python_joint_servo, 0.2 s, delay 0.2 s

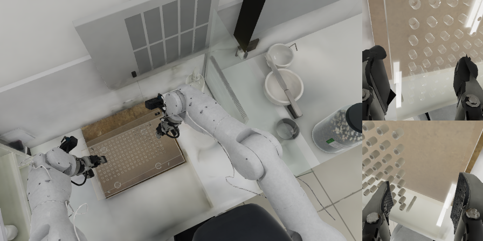R joints -154 100 103 -44 102 1 63, 536 -17 115, -5 36 -93, 13 -92 -36, 62. L joints 146 69 -100 -62 -91 -9 -56, 525 272 116, 5 -36 -93, 14 -92 36, 61. Camera 212 55 1183, 31 -14 -94, -41 -91 0
right.servo_j([-2.680, 1.740, 1.791, -0.770, 1.778, 0.013, 1.098])
right.gripper.move(0.062)
left.servo_j([2.551, 1.212, -1.739, -1.084, -1.591, -0.163, -0.977])
left.gripper.move(0.061)

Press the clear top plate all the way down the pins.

right.servo_j([-2.693, 1.735, 1.819, -0.747, 1.772, 0.013, 1.116])
right.gripper.move(0.059)
left.servo_j([2.556, 1.211, -1.756, -1.077, -1.604, -0.168, -0.977])
left.gripper.move(0.059)
